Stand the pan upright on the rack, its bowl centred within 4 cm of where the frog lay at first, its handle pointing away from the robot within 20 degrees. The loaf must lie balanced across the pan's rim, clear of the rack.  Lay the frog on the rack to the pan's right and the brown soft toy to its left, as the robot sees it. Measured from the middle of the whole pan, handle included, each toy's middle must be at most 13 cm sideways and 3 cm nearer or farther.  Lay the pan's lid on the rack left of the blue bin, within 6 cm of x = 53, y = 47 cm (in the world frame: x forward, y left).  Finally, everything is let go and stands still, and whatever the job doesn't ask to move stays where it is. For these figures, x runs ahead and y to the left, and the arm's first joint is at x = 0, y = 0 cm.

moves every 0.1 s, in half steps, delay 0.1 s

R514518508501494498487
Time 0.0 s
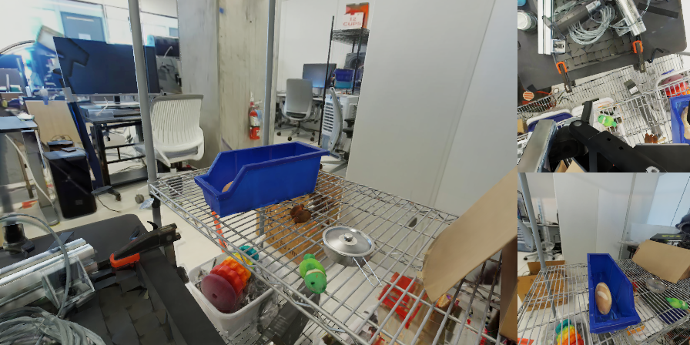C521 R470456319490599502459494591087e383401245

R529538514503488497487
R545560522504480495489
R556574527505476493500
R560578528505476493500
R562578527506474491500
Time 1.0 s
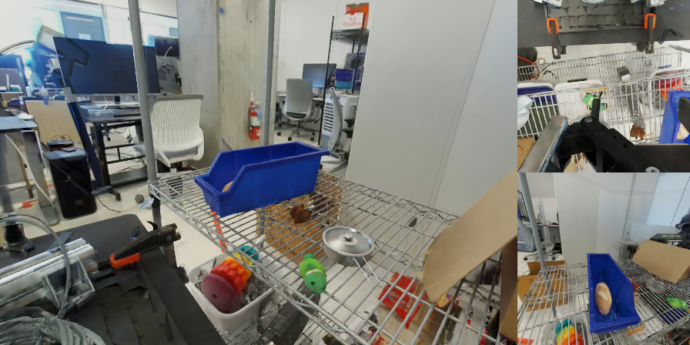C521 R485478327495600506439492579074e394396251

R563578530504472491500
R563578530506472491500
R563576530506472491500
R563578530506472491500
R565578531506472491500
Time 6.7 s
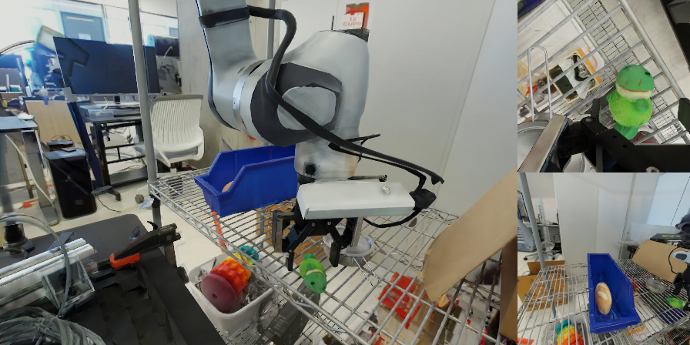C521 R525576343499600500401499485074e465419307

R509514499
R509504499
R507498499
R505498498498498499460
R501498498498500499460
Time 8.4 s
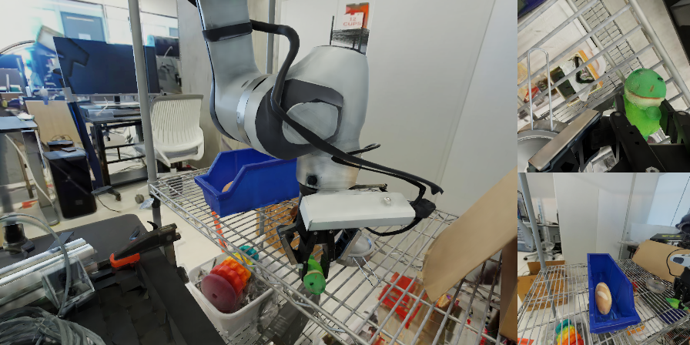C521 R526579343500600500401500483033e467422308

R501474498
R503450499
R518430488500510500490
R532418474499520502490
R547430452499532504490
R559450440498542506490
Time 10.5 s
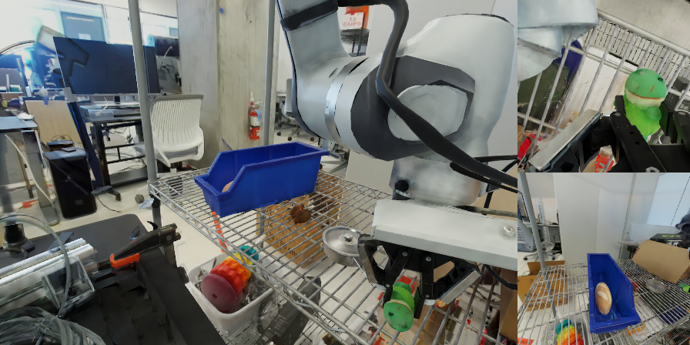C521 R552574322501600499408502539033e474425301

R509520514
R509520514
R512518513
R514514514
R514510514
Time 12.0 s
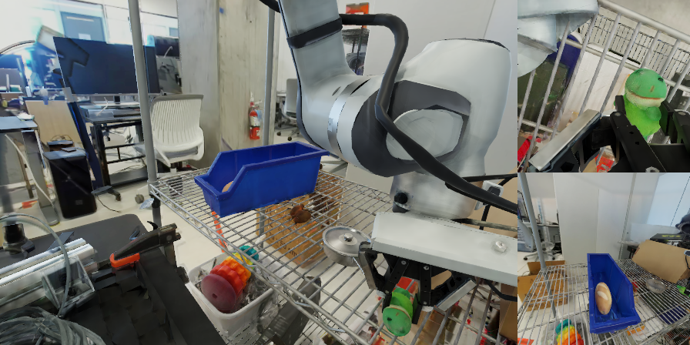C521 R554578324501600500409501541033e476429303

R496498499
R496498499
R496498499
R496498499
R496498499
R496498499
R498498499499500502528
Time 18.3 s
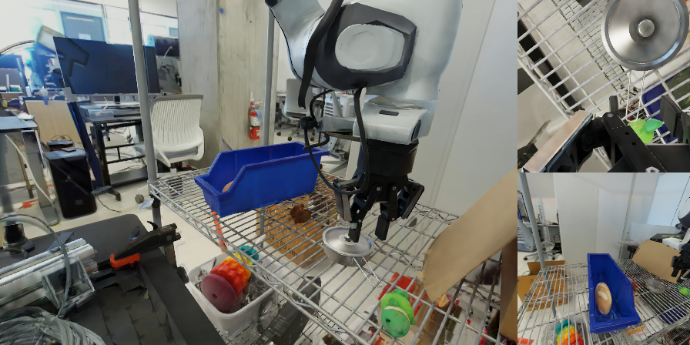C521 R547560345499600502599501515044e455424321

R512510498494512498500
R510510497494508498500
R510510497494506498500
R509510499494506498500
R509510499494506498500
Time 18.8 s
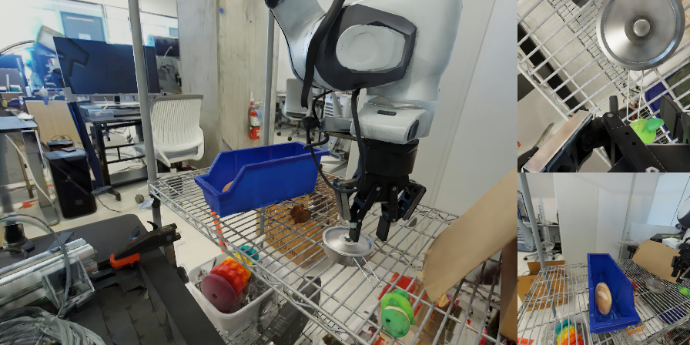C521 R547560344499600501599501511044e455425322

R506508500
R504506500
hold
hold
R499496497
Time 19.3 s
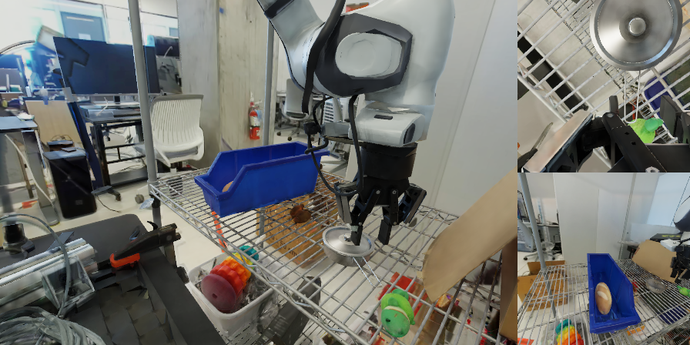C521 R548562345500600499600500508044e455427324

R498496499
R497496501
R497496501
R497496501
R497496501
R497496501
R497524501
R495550502
R497574501
R501592498
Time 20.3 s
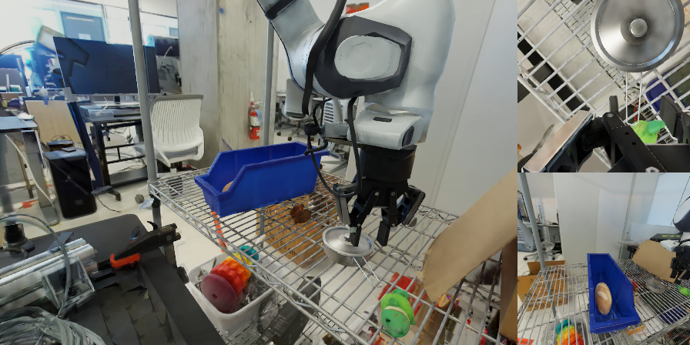C521 R547564345498600500600502507044e456428325

R512588496
R519576497500498494500
R522552498501498492500
R523532501501496492500
R521518502500496494500
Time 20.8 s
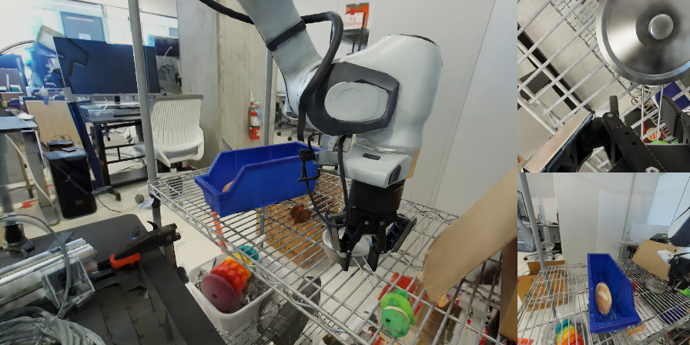C521 R546575344497600499600503506044e459434327

R518512503502496494500
R517512500502496494500
R515512500502496494500
R514512497500496496460
R510510497500498496460
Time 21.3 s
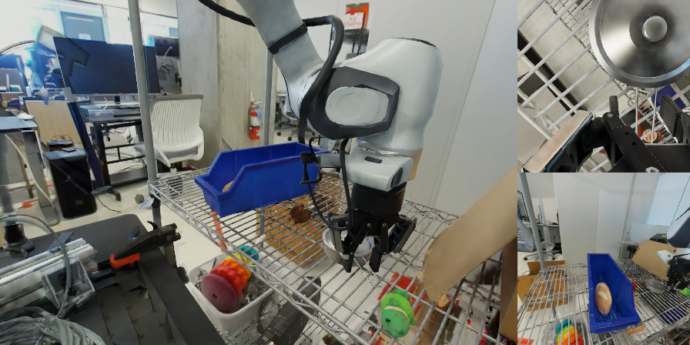C521 R547576345498600500600502507043e460435327

R506506500499498497460
R501504503501500498467
R499500502500500500476
R499498502500500500481
R498498499500500500481
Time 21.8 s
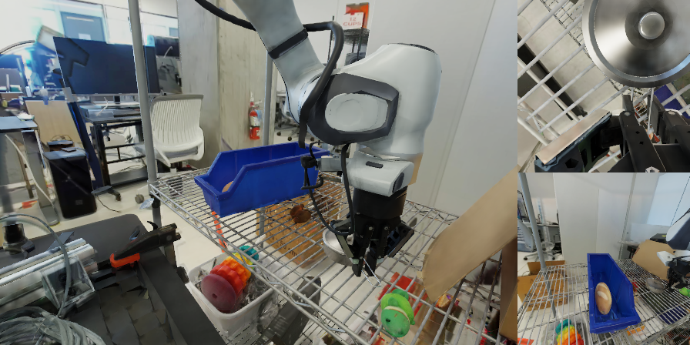C521 R548577345500600500600500508019e460436327

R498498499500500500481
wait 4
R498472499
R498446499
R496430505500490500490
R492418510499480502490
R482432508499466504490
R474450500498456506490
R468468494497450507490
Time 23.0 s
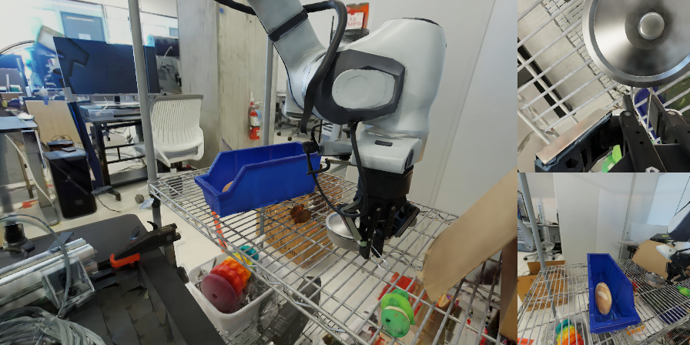C521 R551569348503600501598497519014e459433325

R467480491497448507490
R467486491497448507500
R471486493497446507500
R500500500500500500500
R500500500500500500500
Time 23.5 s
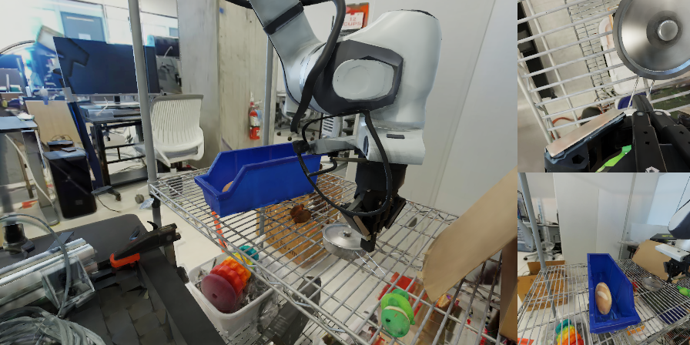C521 R550568348502600500588498547000e459430324

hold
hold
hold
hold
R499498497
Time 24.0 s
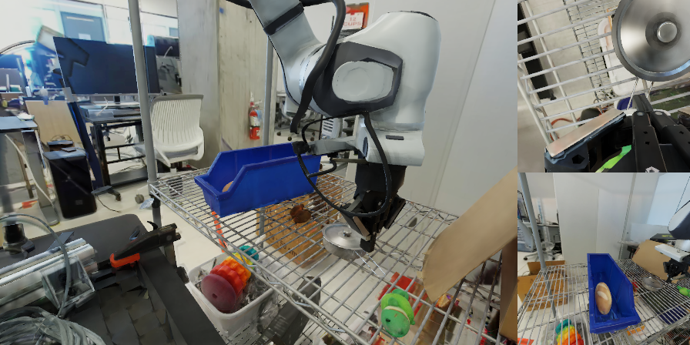C521 R550568349502600501589498546000e459430324

R499496497
R499496497
R500496500
R497496501
R497496501
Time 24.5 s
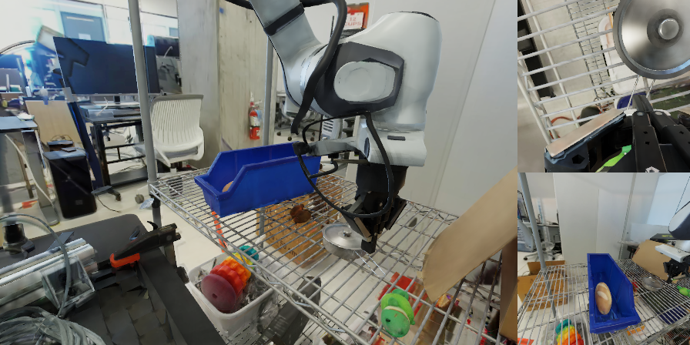C521 R550568348502600500588498547000e459430323

R497496501
hold
hold
hold
R496502499
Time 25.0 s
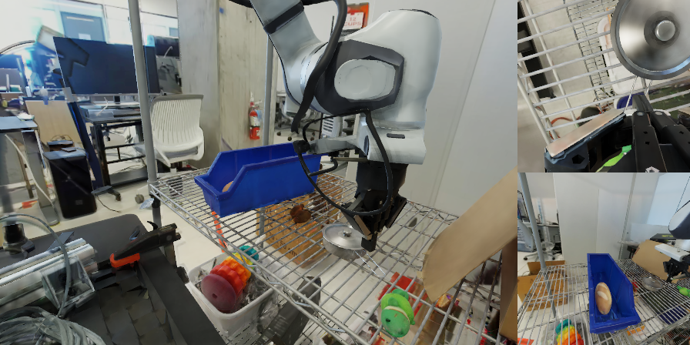C521 R550568349503600500589498546000e459430323

R496502499
R500502500499516502540
R503504499499530504540
R506510500500540506540
R508514501499544508533
R510526502500532506525
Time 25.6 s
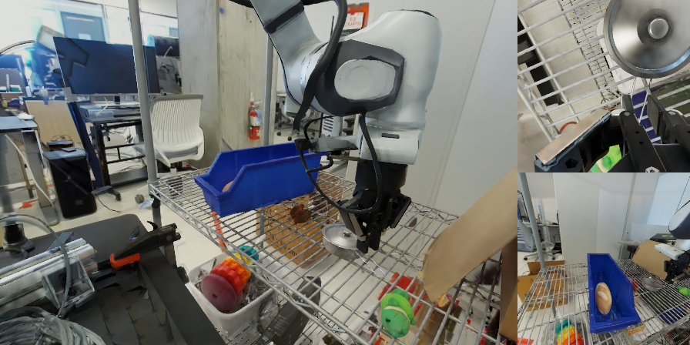C521 R550568348502600500594498534023e460430323

R512536503499518504516
R511544504499508504508
R510544506
R509538510
R511534511
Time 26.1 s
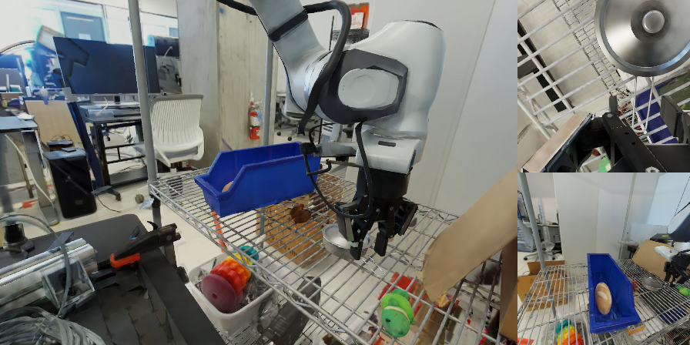C521 R550571347500600499597500524045e461433324

R511532511
R511532511
R509534510
R509528510
R512524509
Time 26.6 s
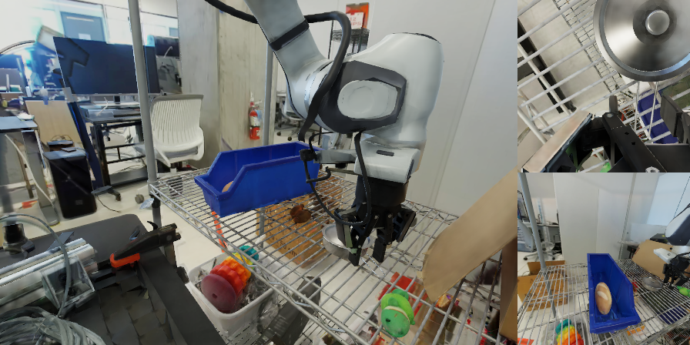C521 R550574348499600499597501524045e462435325

R512520509
R512516509
R512516509
R512516509
R510516508
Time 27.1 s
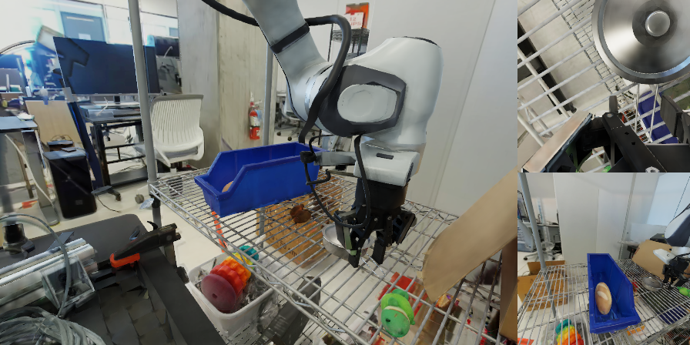C521 R550575348499600499597501523045e462436325

R507512503
R504506500
hold
R501496498
R499494497
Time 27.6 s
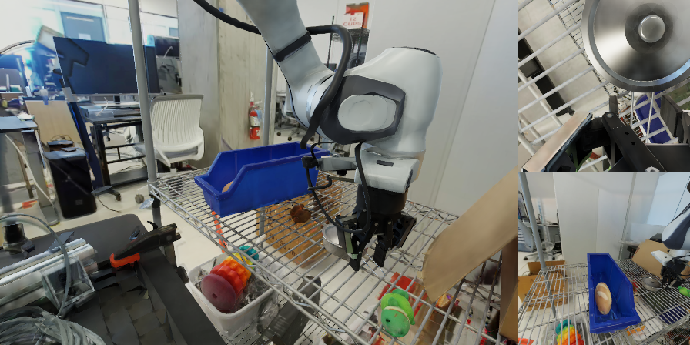C521 R552578349500600500597501523045e463439326

R496494499
R496496499
R496496500
R496496500
R496496500
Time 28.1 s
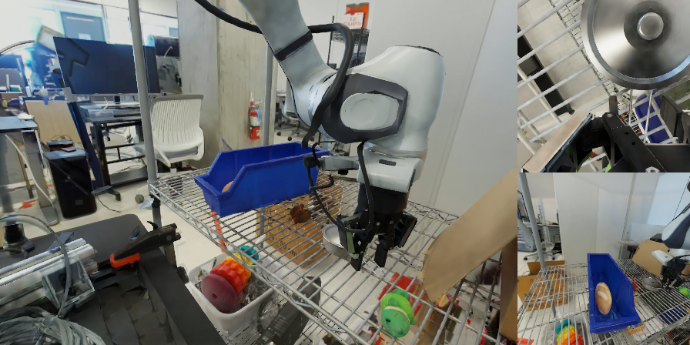C521 R552577349499600499597501523045e463439326

R496496500
R496496500
R496496500500500500460
R496496500500500500460
R496496500500500500460
R496496499500500500467
R496496499500500500476
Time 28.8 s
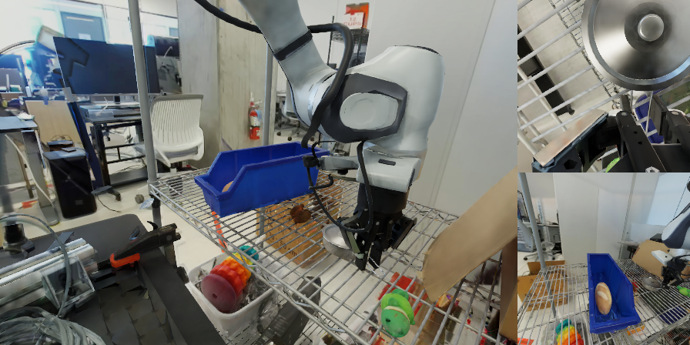C521 R552577349499600500597501524021e463439326

R497498497500502500481
R497498497500502500481
R497498497500502500481
hold
hold
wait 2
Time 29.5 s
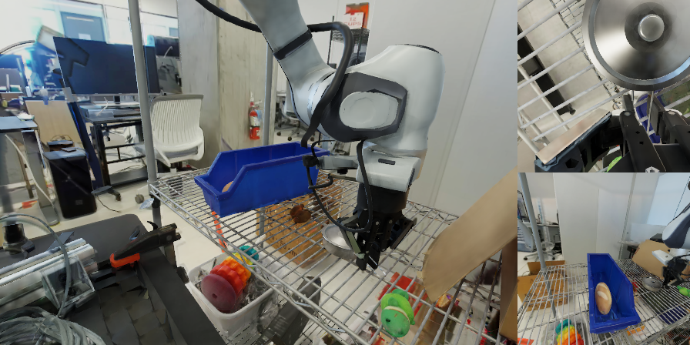C521 R551577349499600500597501523019e463438326

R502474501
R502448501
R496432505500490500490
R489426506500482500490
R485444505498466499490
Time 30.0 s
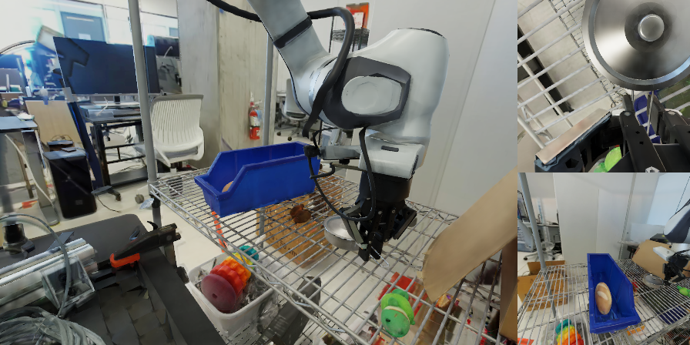C521 R552571349500600500597500524019e461435325

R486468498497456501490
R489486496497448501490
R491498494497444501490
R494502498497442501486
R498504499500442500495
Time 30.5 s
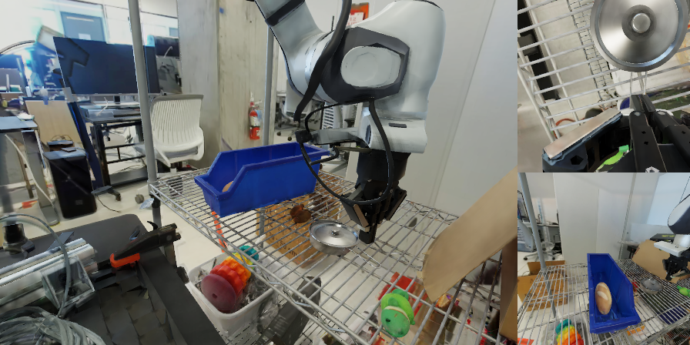C521 R549565350500600500587501549002e459429323

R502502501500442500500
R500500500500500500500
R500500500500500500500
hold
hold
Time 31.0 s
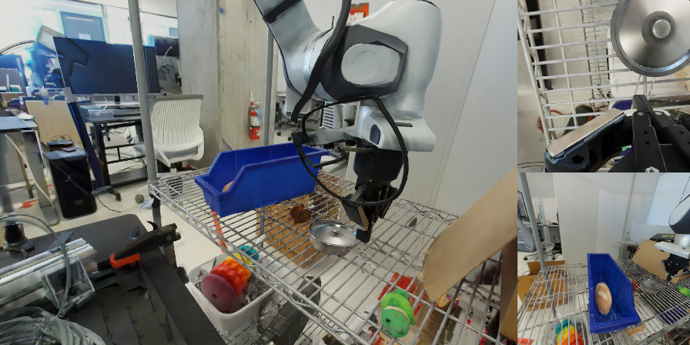C521 R548564350498600499578502562000e459428322

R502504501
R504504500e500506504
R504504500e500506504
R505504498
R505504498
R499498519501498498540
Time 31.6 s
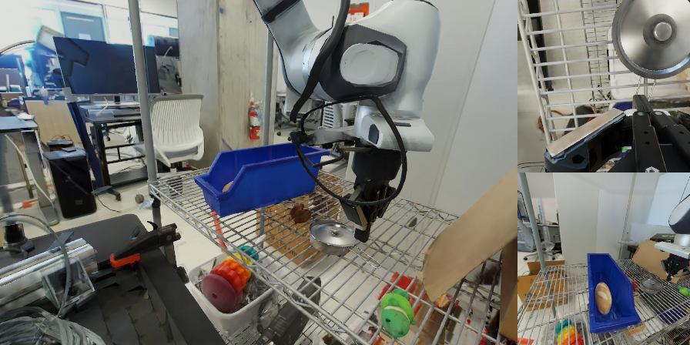C521 R548564351498600499578502562000e459428322

R491490537501496498540
R484484556501496498540
R479480567499496497534
R480480565499498497525
R483482553499500497517
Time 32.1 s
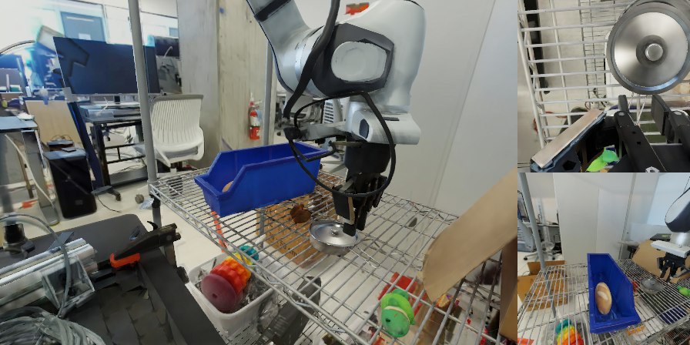C521 R545563357499600500576501565032e457428323

R488484540498500499508
R495488524
R498488521
R497490518
R496490522
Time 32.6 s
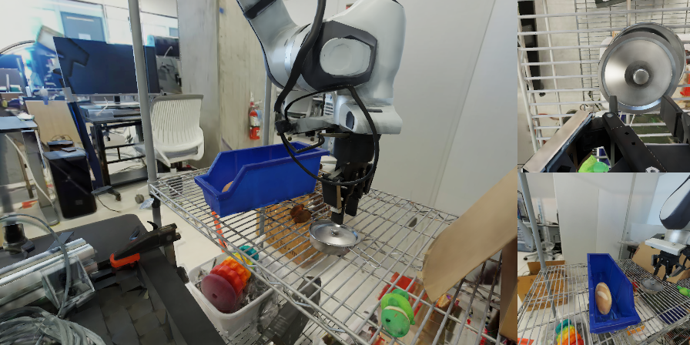C521 R543561363500600501575500567045e455427324

R492490525
R491488527
R493490523
R495492517
R498494510
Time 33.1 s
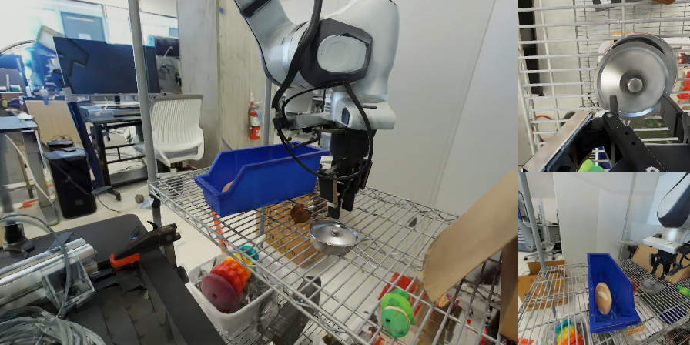C521 R542560366500600501575499567045e454427325

R498494506
R498494506
R500496504
R500498504
hold
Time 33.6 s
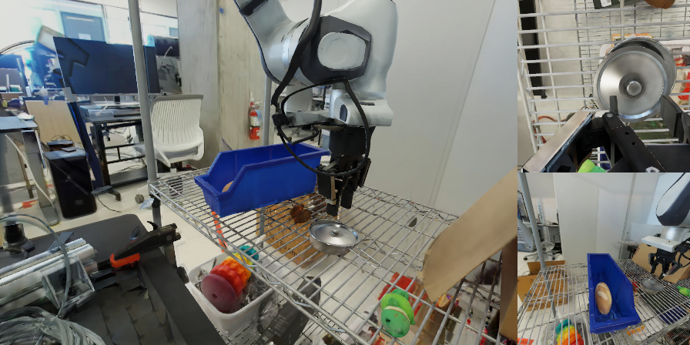C521 R542559367499600500575500566045e453427325

hold
R503504499
R503504497
R503506497
R503506499
R502506501
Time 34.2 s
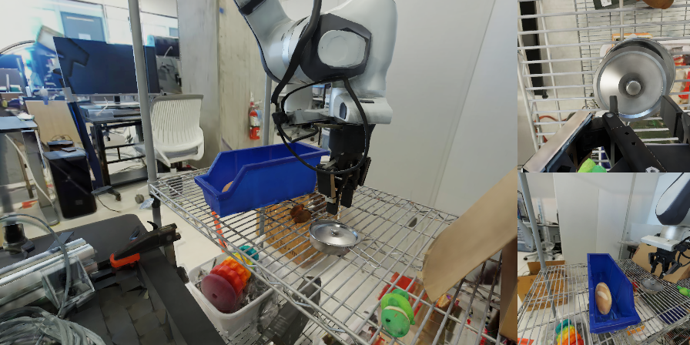C521 R542559367499600500576501565045e453427325

R502504501
hold
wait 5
R502522501
R503542503
R505558504
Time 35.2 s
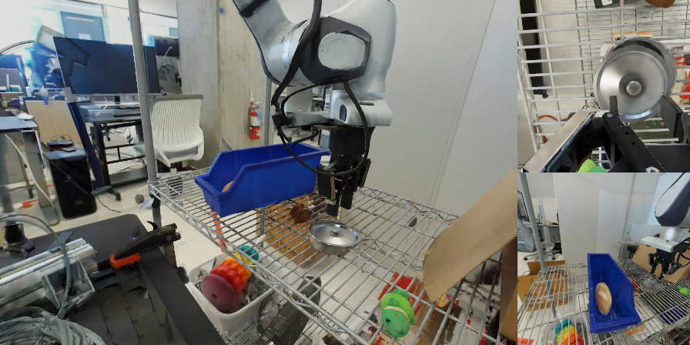C521 R542560367499600499576501565045e453428326

R505566509
R508560512
R510552513506500496500
R512532513508500497500
R510518513508500497500
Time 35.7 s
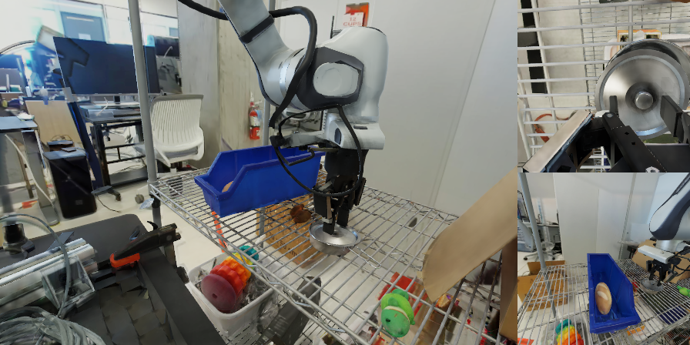C521 R541570366499600496575503566045e455434329

R510506513509500499500
R508502512509500499500
R506502511509500499500
R505502509509500499500
R504502506506500500460
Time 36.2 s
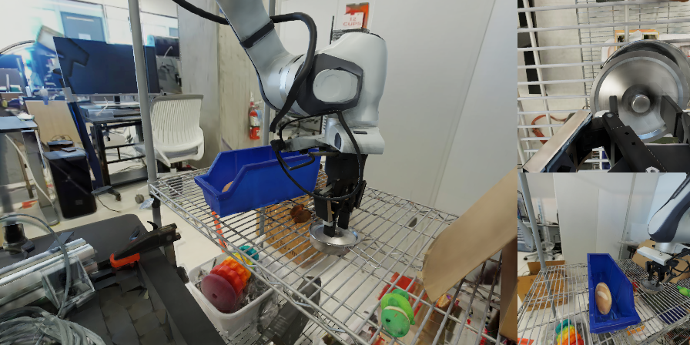C521 R542571367500600497576502565045e456435329

R503500503504498500460
R501498503503498499460
R499498504502498501467
R495498502500500500476
R496496500500500500482
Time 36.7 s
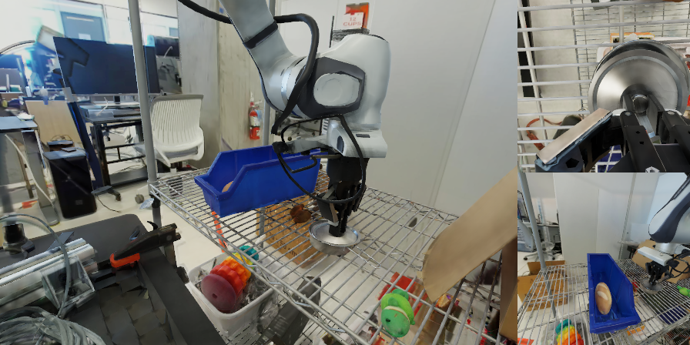C521 R543572368500600500575500566018e457435329

R496496499500500500482
R496498499500500500482
R496498499
R496498499
R496498499
R496498499
R496470499
R494444498
R476410512
R457384521
R425378537
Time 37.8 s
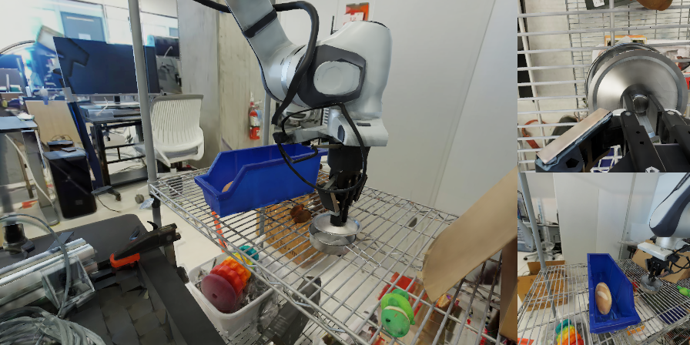C521 R543565371502600502575497566018e455432327

R403382549494502504490
R389396557494504504490
R385408555492504503490
R395432546492504503490
R407450538490504503490
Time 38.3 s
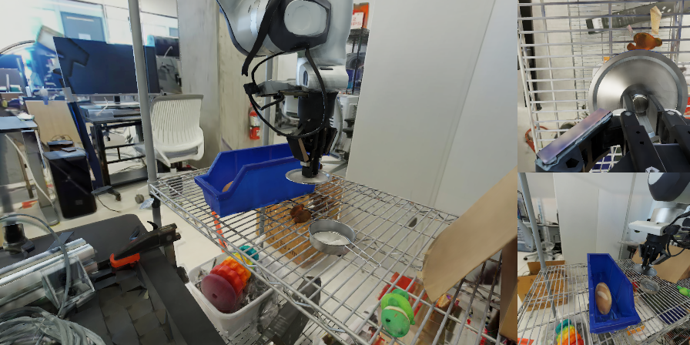C521 R527546385501600504574496568018e443420325

R418464532490504503490
R447476513491504501490
R448484516491506501490
R444488521491506501490
R435490532491504501490e478494502
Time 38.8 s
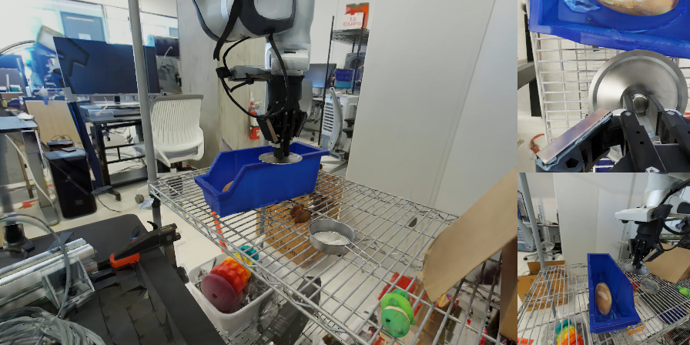C521 R514540395501600504574497568018e436416324

R447492524491504501490e483494500
R443492529491504501490
R444492533493504501490
R437492544493504501490
R452492534494504500490
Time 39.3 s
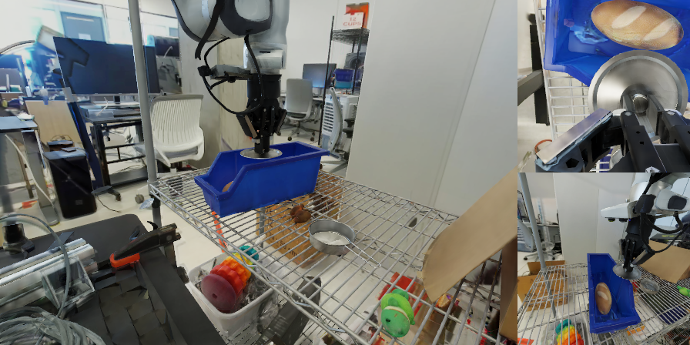C521 R502540403500600504574497568018e432415325

R450492538492504499490
R447494541492504499490
R441496550492504499490
R455498538490504498490
R455500542490504498490
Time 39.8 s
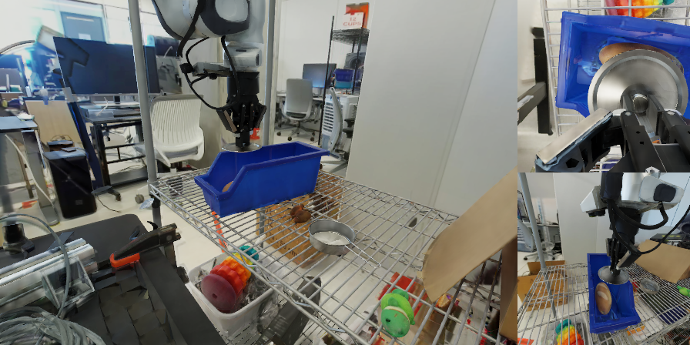C521 R490539412500600505573497568018e428416326

R454504546490504498490
R448506555490504498490
R461510543490504498490
R460512546489504496490
R456512549489504496490
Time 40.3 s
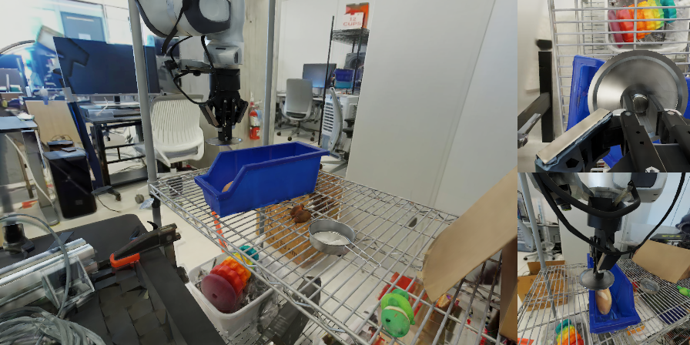C521 R479538421499600505573498568018e424417328

R449510557489504496490
R462510545491504496490
R459514548491504496490
R458518550489504496490
R448520559489504496490
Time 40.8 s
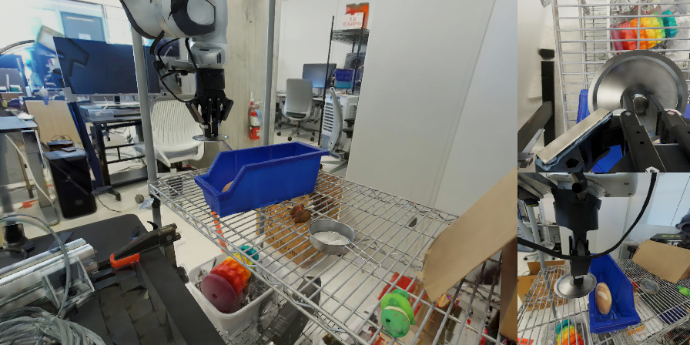C521 R468538429498600505573498568018e421420331

R462520547490504494490
R471544540491504494490
R478568532491504494490
R484580530491504494490
R494596526491504494490
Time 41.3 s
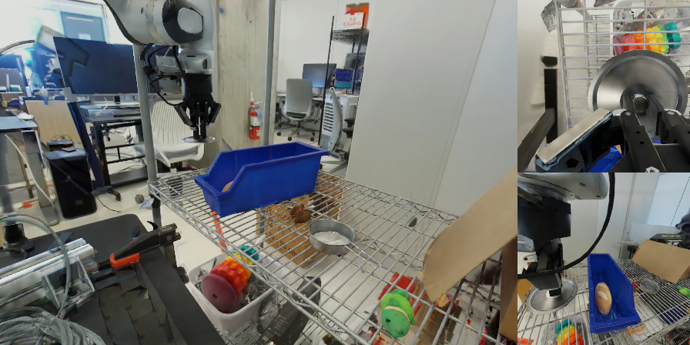C521 R459542436498600503573499568018e418426335

R501604524495504496490
R509606521498504495490
R513608520499504497490
R514600519e518574535
R514590519
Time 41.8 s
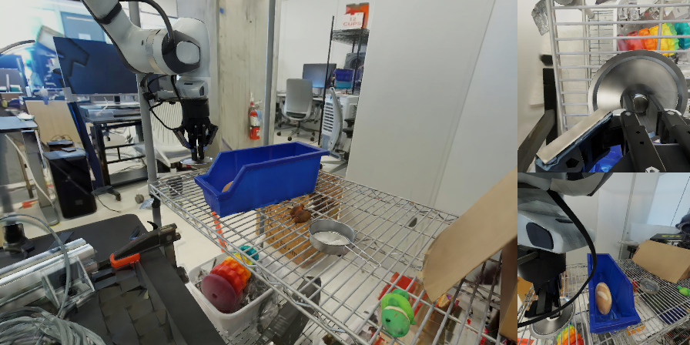C521 R457559437500600500573500568018e418435340

R514576519
R512564518
R510554519
R508546518
R509542516
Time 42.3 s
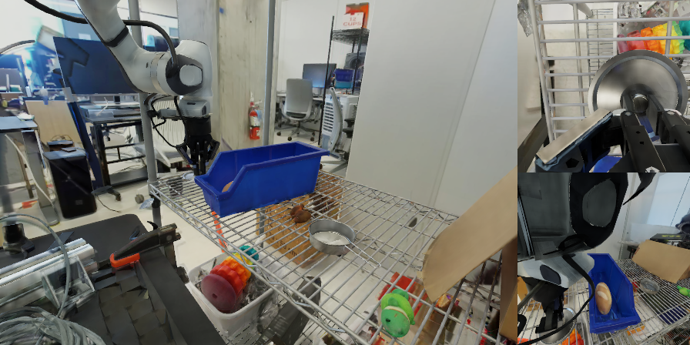C521 R458570437499600500573500568018e420442343

R509534514
R507534514
R507534514
R507536514
R508536512
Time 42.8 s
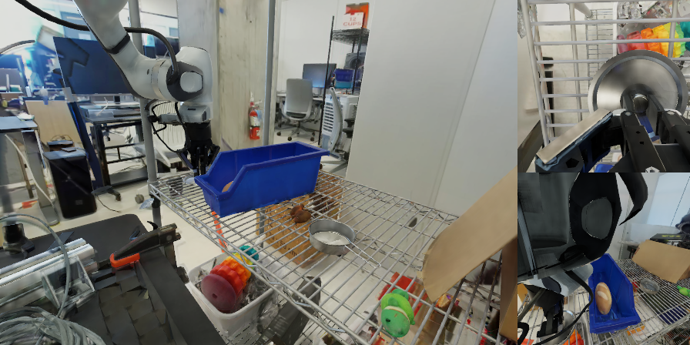C521 R458573438500600500573500568018e420444344

R508530512
R508526512
R508520512
R508518512
R508518512
